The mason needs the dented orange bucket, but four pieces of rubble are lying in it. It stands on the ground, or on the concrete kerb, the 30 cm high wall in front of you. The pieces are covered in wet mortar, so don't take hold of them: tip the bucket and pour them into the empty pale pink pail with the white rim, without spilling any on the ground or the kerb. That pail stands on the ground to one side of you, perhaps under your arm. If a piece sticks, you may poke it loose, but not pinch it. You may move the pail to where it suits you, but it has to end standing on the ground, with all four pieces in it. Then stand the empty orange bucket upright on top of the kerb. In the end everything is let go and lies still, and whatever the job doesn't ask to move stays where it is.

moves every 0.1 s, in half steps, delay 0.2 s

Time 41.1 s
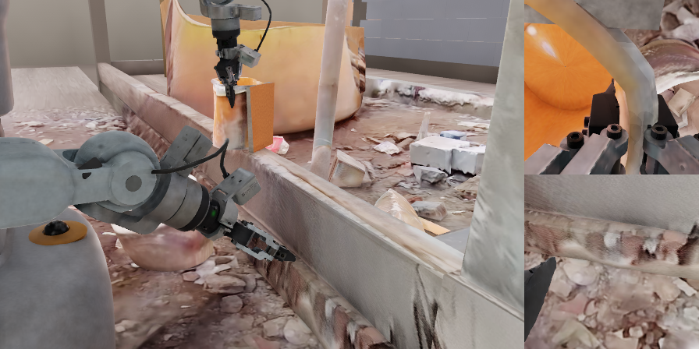C520 R507589407565560547559501419092e389532315 L482552535506599514458515410010e420412504

L518490532508500493492
L519490534508500493492
L519490534509500495492
L519490534511500495492
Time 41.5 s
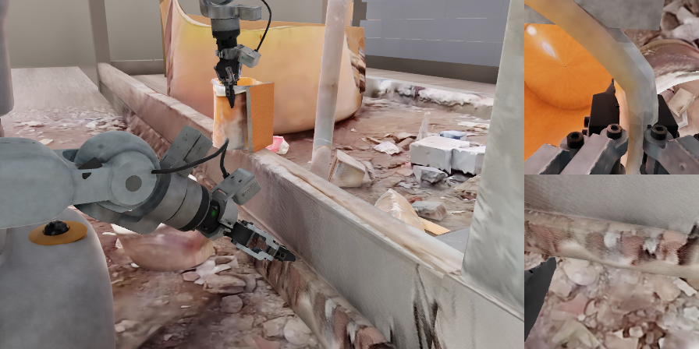C520 R507589407565560547559501419092e389532315 L482552535506599514458515411010e420412504

L519490534511500495492
L517492535511500495492
L517490535509500495492
L519490534509500495492
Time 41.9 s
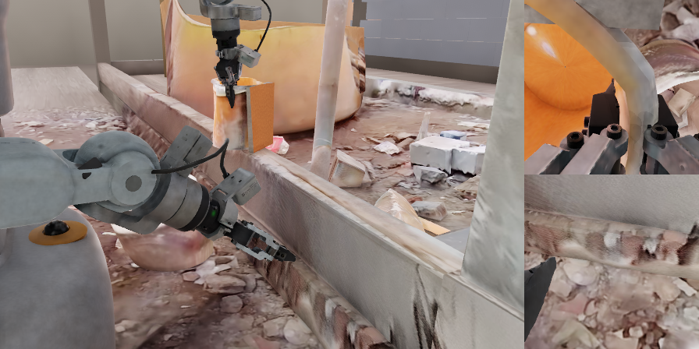C520 R507589407565560547559501419092e389532315 L483552535506599514458515411010e420412504

L515494529509500495540
L511496524507500496540
L511484522507500496540
L513470521507500496538
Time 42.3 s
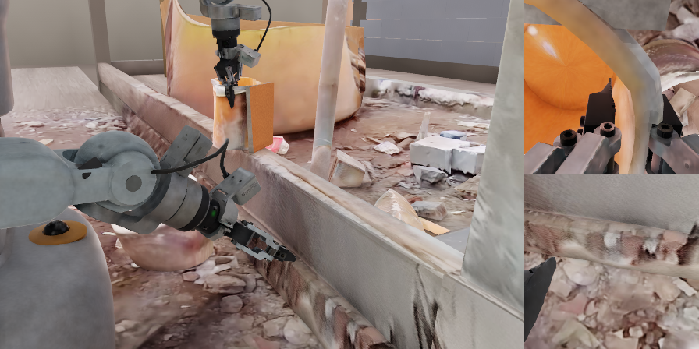C520 R507589407565560547559501419092e389532315 L482552535506599514458515411032e420411504

L513452523509498495525
L513444523509500495515
L511422517509500495505
L507404517509500495500
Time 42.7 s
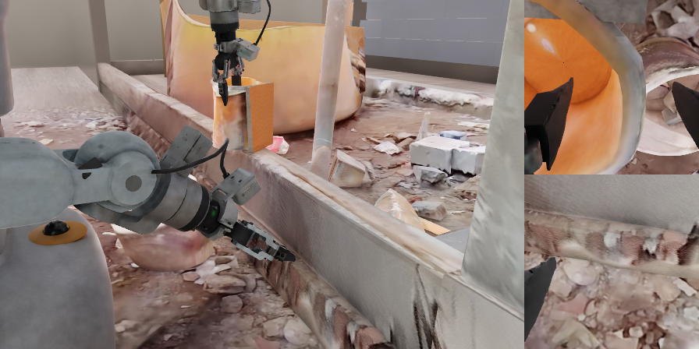C520 R507589407565560547559501419092e389532315 L482546533505599513458514410070e417407502

L510402518508500493500e455450482
L510414520509500495500
L510438520509500495500
L513454523510500493500
